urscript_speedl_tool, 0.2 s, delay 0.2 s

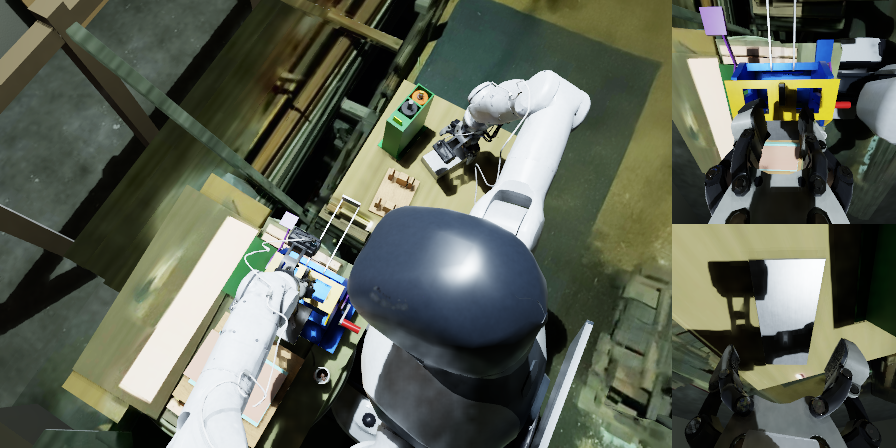R 379 1299 669, -13 99 -4, -55 -4 84, 120. L -83 1072 206, 18 93 33, 88 -1 -47, 40. Camera 1337, 0 95 31, 100 0 0

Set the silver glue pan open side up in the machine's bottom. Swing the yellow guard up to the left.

speedl(in_tool([-0.001, 0.001, 0.039, 0.01, 0.01, -0.01]), a=5) # right
rq_move(0) # right
speedl(in_tool([0.001, -0.003, 0.034, 0.00, 0.00, 0.00]), a=5) # left
rq_move(170) # left
